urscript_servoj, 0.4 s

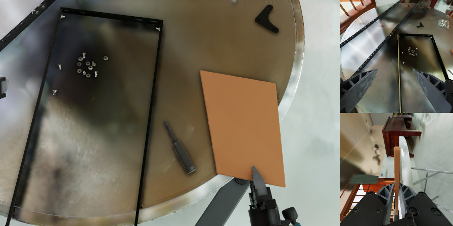R joints -109 -54 34 -70 150 -24 73, 254 -237 10, 100 0 0, 0 0 -100, 6. L joints 69 -16 -60 -110 -91 52 20, 460 297 217, 54 -16 -82, -26 -97 1, 83. Camera 91 -14 874, 36 -5 -93, -14 -99 0
servoj([-1.9028, -0.9392, 0.6019, -1.2136, 2.6145, -0.4191, 1.2798]) # right
rq_move(237) # right
servoj([1.1973, -0.2742, -1.0463, -1.9259, -1.5865, 0.8998, 0.3497]) # left
rq_move(0) # left

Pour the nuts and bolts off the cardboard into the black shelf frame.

servoj([-1.9214, -0.9774, 0.6570, -1.1750, 2.5552, -0.3870, 1.2628]) # right
rq_move(255) # right
